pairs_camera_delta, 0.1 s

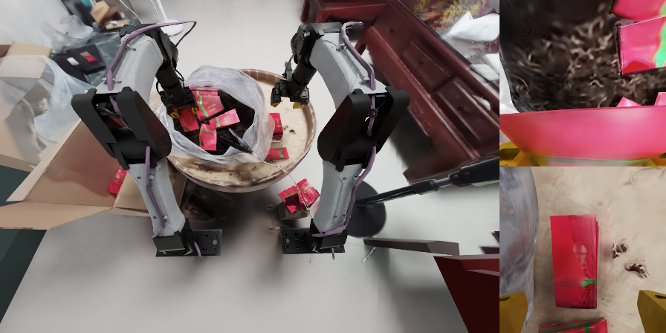R 139 -241 567, -13 22 97, 99 2 13, 73. L -247 -207 562, -3 37 93, 94 -31 15, 51. Camera 990, 1 -41 -91

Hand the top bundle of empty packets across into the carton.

R: position x=-2 y=+0 z=-1 rotation rx=-0.2 ry=-0.1 rz=-0.1 grip=-1 | L: position x=+0 y=+2 z=+19 rotation rx=-0.9 ry=+0.6 rz=+0.2 grip=-5
